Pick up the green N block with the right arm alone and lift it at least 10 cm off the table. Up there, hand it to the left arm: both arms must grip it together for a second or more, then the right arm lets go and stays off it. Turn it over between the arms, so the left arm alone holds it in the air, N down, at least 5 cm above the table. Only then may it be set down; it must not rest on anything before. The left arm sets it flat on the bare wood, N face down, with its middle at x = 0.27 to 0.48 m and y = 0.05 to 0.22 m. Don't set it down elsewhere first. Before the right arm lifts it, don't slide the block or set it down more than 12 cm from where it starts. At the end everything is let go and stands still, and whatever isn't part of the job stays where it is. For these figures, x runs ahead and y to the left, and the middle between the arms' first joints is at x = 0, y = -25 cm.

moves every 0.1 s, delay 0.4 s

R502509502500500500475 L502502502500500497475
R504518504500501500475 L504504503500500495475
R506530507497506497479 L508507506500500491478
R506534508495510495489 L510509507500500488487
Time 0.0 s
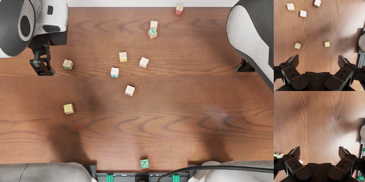C569 R572643324501600501501501400085e571560205 L446646324501600498503498400085e446560207

R503535508494513493500 L512510509501501487500
R501534506494515493500 L510511509501501487500
R500533503494515492500 L512511509500500487500
R498534502494515492500 L512510509500500487500
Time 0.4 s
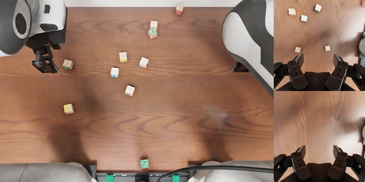C569 R574652325503600498495498400061e571558210 L449648325510599498503498400062e445559209

R495534500494515492500 L511510509501500487500
R493533498494515492500 L512509509501500487500
R489531496494515492500 L511510509500501487500
R487531493494515492500 L512510510500501487500
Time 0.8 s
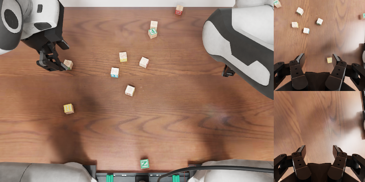C569 R574666327511599488472491404060e568554226 L453652328528596498502497400060e441557214

R485529491493515493500 L512509510501500487500
R484527489493515493500 L510509509501500487500
R482524488494515493500 L510508508501500487500
R479523486494515492500 L510508508500501487500
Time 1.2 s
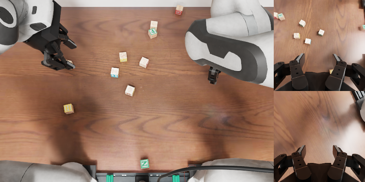C569 R570680325517595475450487414060e567553241 L458656331545589498501497400060e438555221

R477520483494515492500 L510507508500501487500
R476519483493515493500 L509507508500500487500
R476516482493515493500 L508507508501500487500
R476516481493515493500 L509506507501500487500
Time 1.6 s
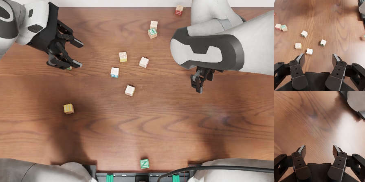C569 R563691319520591462431486429060e567554255 L462660335561579499501498400060e436554230

R474514480494515493500 L508505507500500487500
R474513479494515493500 L507505507500501487500
R474511479493515493500 L507505507501501487500
R473510479493515493500 L506505507501500487500
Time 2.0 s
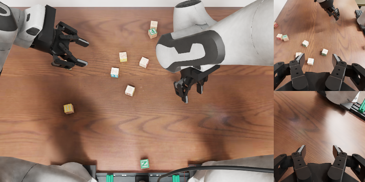C569 R554699312519584449415488448060e566557266 L466663337575567499500498400060e436553241

R473509479493515494500 L506504506501500487500
R474508477494515494500 L505504506501500487500
R474507477496511495500 L505504506500500487500
R474507477497506497500 L505504505500500487500
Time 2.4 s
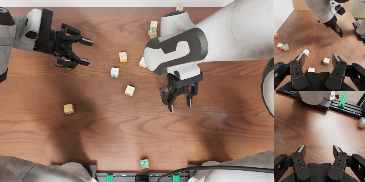C569 R543704303515577438405494469060e564560274 L469665339586552499499498400060e438554253

R473507475 L504502505501501487500
R474507475 L503502505501500488500
R477506476 L502502504500500488500
R477504476 L503502503501500487500
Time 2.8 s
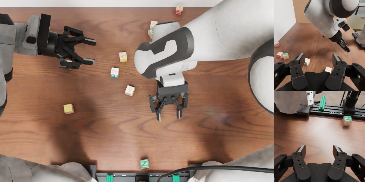C569 R532707293509571430401500487060e562563279 L471667341594535499499499400060e441557266

R478504478 L503501503501501487500
R480503480 L502502504500500487500
R489502489e491500496 L501501503500500492500
R491502490e491499495 L500501502501500495500
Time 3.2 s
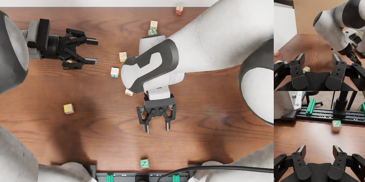C569 R522710283508570430401500488060e558564279 L473668342598518499499499400060e442562278

R490501490 L501498502501500497500
R490501489 L501499502500500497500
R493501491 L500502501
R495501493
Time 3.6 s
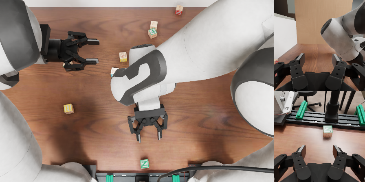C569 R515711277508570430401500488060e555564278 L473669343600503499499499400060e442568288

R493501492
R495501495
R496501496e494499495
R496501496e494499495
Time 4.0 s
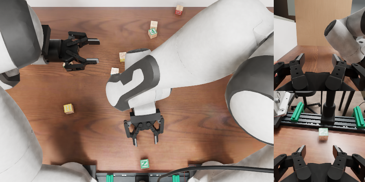C569 R512711273508570429401500488060e553564277 L474669343600501499499500400060e442569290

R494500493
R495499494
R497500496
R499500498
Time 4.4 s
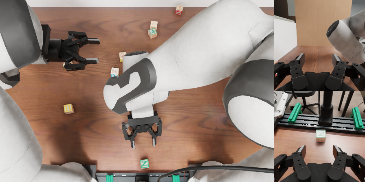C569 R510711271508570430401500489060e551563276 L474668343600500499499500400060e442569290

hold
hold
hold
R502504493
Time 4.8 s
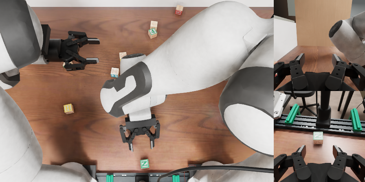C569 R508711269508570429401500488060e550563275 L474668343600500499499500400060e442569290

R504509486
R505514480
R503514482
R501508490
R501506493
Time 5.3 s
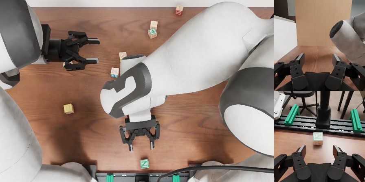C569 R509712268508570429401500489060e550564275 L474668343600500499499500400060e442569290

R501506493e492502498
R502508491e491503498
R500505495
R500504497
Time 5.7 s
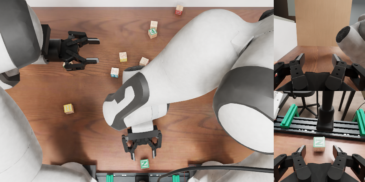C569 R510716262508570430401500489060e548565276 L474668343600500499499500400060e442569290

R501504497
R501506494
R500505496
R499504497
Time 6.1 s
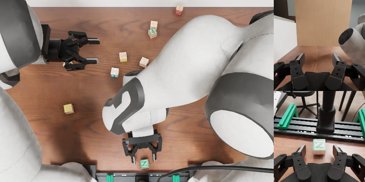C569 R511718259509571430401500488060e545565276 L474668343600500499499500400060e442569290

R500504497
R500503497e494501497
R500502498e495500496
hold
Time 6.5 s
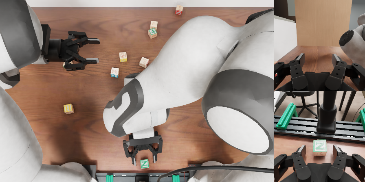C569 R511720258508571430401500489060e545566277 L474668343600500499499500400060e442569290

hold
hold
hold
hold
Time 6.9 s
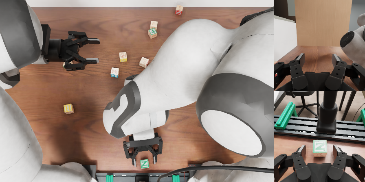C569 R511721257508571430401500488060e543566276 L474668343600500499499500400060e442569290

hold
R500500500500500500460
R500500500500500500460
R500500500500500500460
R500500500500500500460
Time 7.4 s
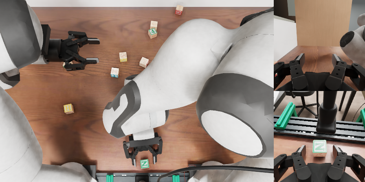C569 R511721257508570430401500489060e543566276 L474668343600500499499500400060e442569290

R500500500500500500464
R500500500500500500472
R500494507500500500473 L502500500
R500488515500500500473 L503500500
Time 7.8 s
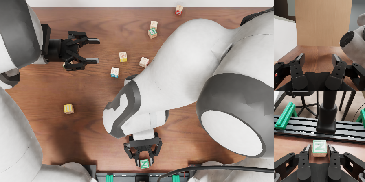C569 R511721257508570429401500489032e543566276 L474668343600500499499500400060e442569290

R500483526e507492490 L506500500
R501484530e506494493 L507500500
R500487531 L509500499
R500488530 L509500499
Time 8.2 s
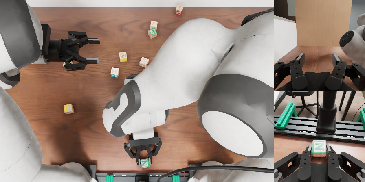C569 R511720258508571430401500489027e544566276 L474668343600500499499500400060e442569290

R500488532500500505490 L508500499
R499488532499500510490 L507500500
R499488531499501515490 L507500500
R498488530498502517490 L507500499
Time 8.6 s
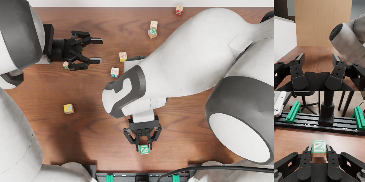C569 R511713270508571430401500489027e547564274 L477668343600500498498500400060e443568290

R497487530499502518490 L508500499
R497487530498501518490 L507500499
R496487530499501517490 L507500500
R496487530498501517490 L506500499
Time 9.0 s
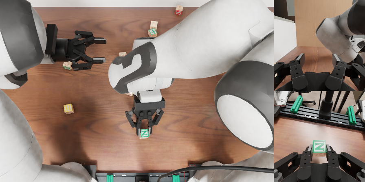C569 R510709284496571429402483489027e551563276 L479668343600500498498500400060e444568289

R495487530498501517490 L506500499
R495486530498502518490 L506500499
R495485530499502518490 L506500500
R496484529498501518490 L505500499
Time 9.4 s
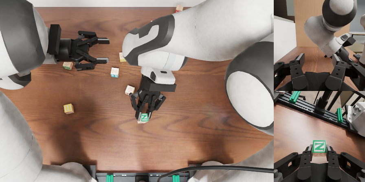C569 R509703297477566429409459491027e556564279 L482668343600500498498500400060e445567288

R495483530498501517490 L505500499
R494483531498501517490 L505500499
R497490518499501510490 L504500500
R496488517499501508490 L503500500
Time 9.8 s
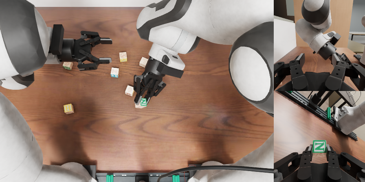C569 R508697309459557429423437493027e560567284 L484668343600500498498500400060e445567288

R493484521500500510490 L502500499
R494480528499501512490 L502500499
R497480528498501513490 L503500499
R495480525498501515490 L504500499
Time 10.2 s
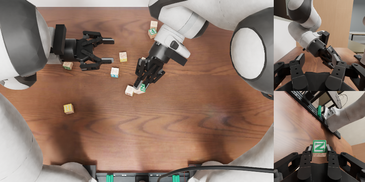C569 R507691319448546428437423496027e563570291 L486668343600500498498500400060e446567288

R494485519499500511490 L503500499
R495485518499501511490 L503500499
R495485515499501512490 L502500500
R497487515499501511490 L502500500
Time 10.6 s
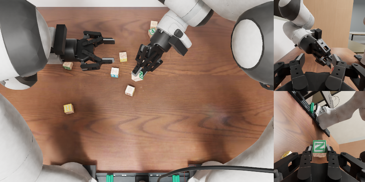C569 R505683329440536429452413497027e565574295 L486668343600500498498500400060e446567288

R499490513499500510490 L502500499
R496490509499500511490 L502500499
R496490509499501510490 L502500499
R498494507499501506490
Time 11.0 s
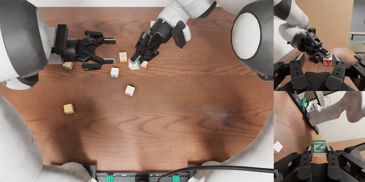C569 R503676337434525429467406498027e568578299 L487668343600500498498500400060e446567287

R499495505499501507490 L501500500
R498495505499500509490 L501500500
R498495506499501509490 L502500500
R499495506499501508490
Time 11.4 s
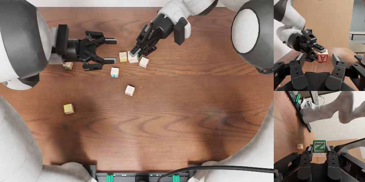C569 R502672341431515429480402499027e570582303 L488668343600500499499500400060e446566287

R498494505500501508490
R498495504499500508490 L501500500
R499499503499500504490
hold
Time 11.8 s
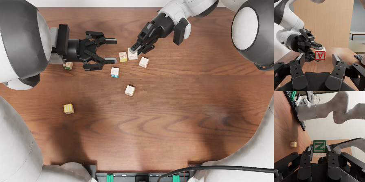C569 R502670342429506430492400500027e572585306 L488668343600500499499500400060e446566287

hold
hold
hold
hold
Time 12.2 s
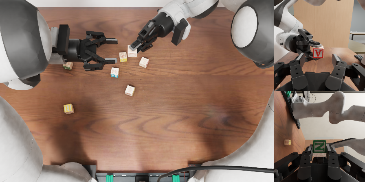C569 R501669344428500430500400501027e573588307 L489668343600500499499500400060e446566287

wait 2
L508501501
L516502501
L515502501
L511501501
L507500501
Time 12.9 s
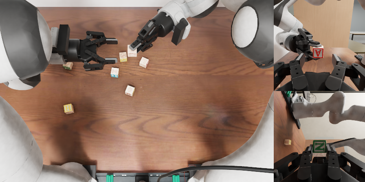C569 R501669344428500430500400500027e573588307 L489668343600500499499500400060e447566287

L510500500
L508501500
L505500500
L504499500
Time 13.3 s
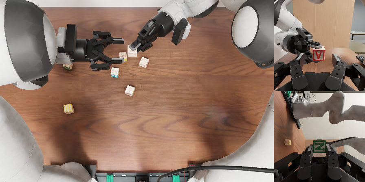C569 R501668344428500430500400500027e573588307 L494669344600500499499500400060e448566287

L507500500
L506500500
L505501500
L505500500
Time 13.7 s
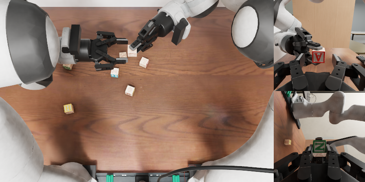C569 R501668344428500430500400500027e573588307 L497669343600500499499500400060e449566286

L504500500
hold
hold
hold
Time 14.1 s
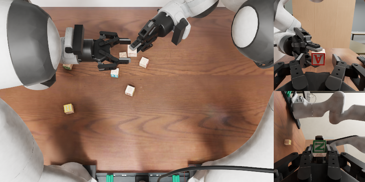C569 R501668344428500430500400500027e573588307 L500669343600500499499500400060e450566286

hold
hold
hold
L500500500500500499460
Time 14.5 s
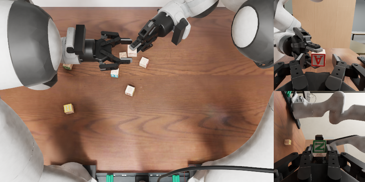C569 R501669344428500430500400500027e573588307 L501669343600500499499500400060e450566286

L500500500500500500460
L500501500500500500460
L500500501500500500460
L500500500500500500461
L500500500500500500469
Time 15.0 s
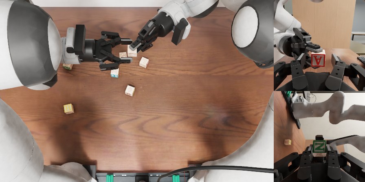C569 R501669344428500430500400500027e573588307 L501669343600500499499500400052e450566286

L500500500500500500472
L500500500500500500472
L500500500500500500472
hold
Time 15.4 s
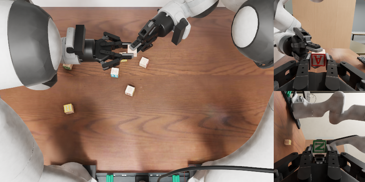C569 R501668344428500430500400500027e573588307 L500669343600500499499500400028e450566286

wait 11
R500500500500500500540
R500500500500500500540
R500500500500500500540
R500500500500500500540
R510500501500500500539 L490500500500500501490
R520500502500500500530 L481500500500500503490
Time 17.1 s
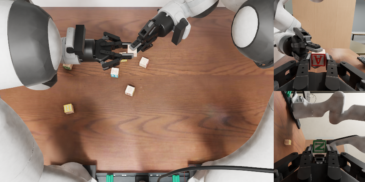C569 R501669344428500430500400500032e573588307 L501669343600500499499500400028e450566286

R529499502500500501521 L469499499500500509490
R530499502500500501511 L467498497500500514490
R526500500 L467497496500500517490
R523501500 L467499495500500518490
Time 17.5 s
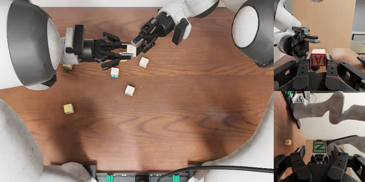C569 R503669344428500430499400500069e574588307 L498669343600501499499500400028e449565285

R520500500 L467501495500501518490
R519500501 L468500496500500518490
R515500501 L468501495499500518490
R513500500 L467503494499500518490
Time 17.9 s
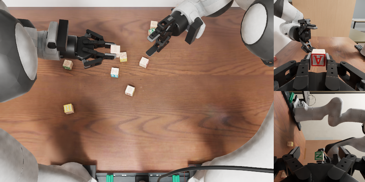C569 R514668345428499431500400501085e578588307 L484669343598521499499500400028e445560275

R510500499 L467503494500500517490
R508500499 L466504495500500517490
R504500500 L467504494500500518490
L467505495500500518490
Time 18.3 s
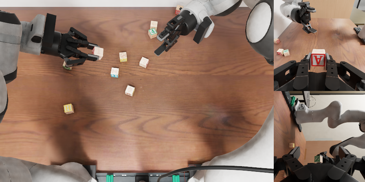C569 R521668346428499431500400501085e580588307 L470670342589546499499500400028e441555262

L468507495500499518490
L468509494499500517490
L468510495499500518490
L468511495500500518490
